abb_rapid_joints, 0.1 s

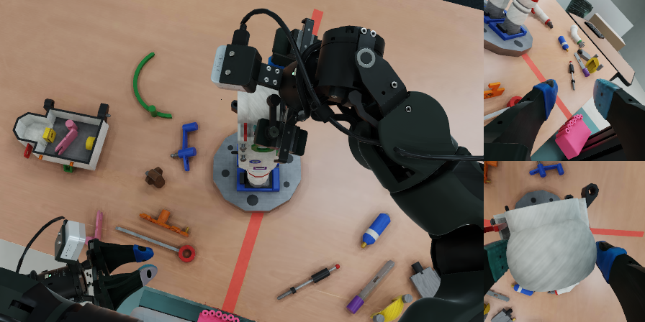R joints 75 22 -62 85 71 40 -82, 339 9 306, 15 39 -91, 98 8 20, 69. L joints 10 -56 69 72 -40 -35 -63, 118 125 126, 56 -83 -9, -62 -48 62, 30. Camera 60 -38 912, 30 9 -95, 28 -96 0
T_ROB_R: MoveAbsJ [74.6,21.9,-61.8,85.0,71.3,40.1,-82.0], vmax, fine, tool0;
T_ROB_R: g_MoveTo 69.4;
T_ROB_L: MoveAbsJ [9.7,-56.3,69.1,72.2,-39.9,-34.9,-63.3], vmax, fine, tool0;
T_ROB_L: g_MoveTo 30.4;

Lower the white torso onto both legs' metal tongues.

T_ROB_R: MoveAbsJ [77.9,24.3,-68.0,85.1,71.8,39.2,-75.6], vmax, fine, tool0;
T_ROB_R: g_MoveTo 28.8;
T_ROB_L: g_MoveTo 30.2;
